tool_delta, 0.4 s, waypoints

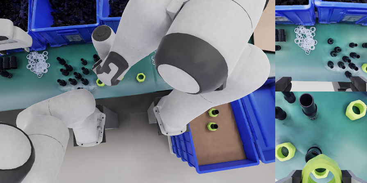R -130 749 319, -2 100 1, 72 1 69, 47. L -501 561 301, 0 100 0, 99 0 15, 78. Camera 865, 0 97 23, 100 0 0

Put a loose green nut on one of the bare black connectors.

R511483508499498517489 L501499500
